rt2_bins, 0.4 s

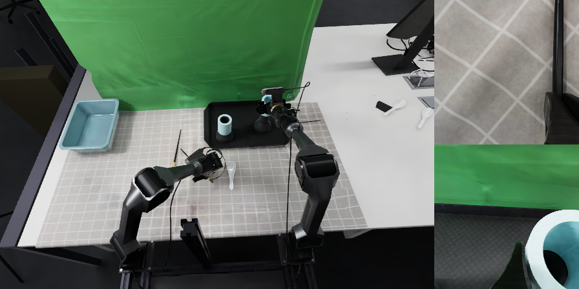R 551 -257 190, 83 5 -55, 7 -100 1, 63. L 313 39 15, 27 20 -94, 63 -78 2, 6. Camera -146 -21 950, 55 0 -84, -4 -100 -2

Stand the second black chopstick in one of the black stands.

0 131 128 118 127 139 127 198 128 129 146 129 129 128 255
